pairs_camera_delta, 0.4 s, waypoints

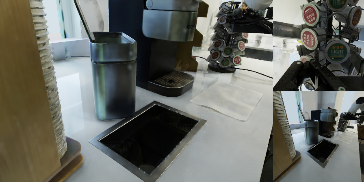R 466 -302 839, 21 8 97, -97 -13 22, 62. Camera 297, 4 -91 -42

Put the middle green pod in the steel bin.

position x=-4 y=-1 z=+18 rotation rx=+0.1 ry=-0.5 rz=+0.2 grip=-1
